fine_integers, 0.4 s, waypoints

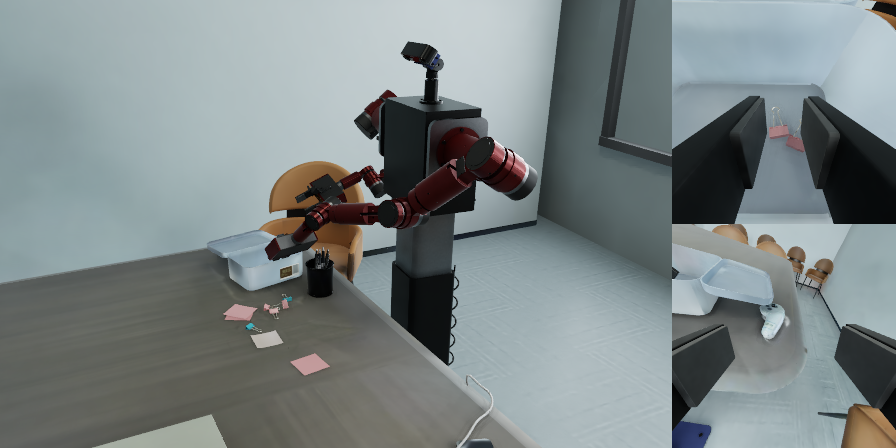R 284 -429 139, 92 0 -38, 11 -96 27, 78. L 455 -158 61, 22 -71 -67, -95 -30 0, 24. Camera 939 1740 890, -32 -88 -34, -94 34 0
28367,-42891,13938,24529,3693,16403,7752,45462,-15800,6139,20163,-14766,8919,2428

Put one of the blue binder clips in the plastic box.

28367,-42891,13938,24529,3693,16403,7752,45510,-15719,8402,20177,-14756,8910,2317
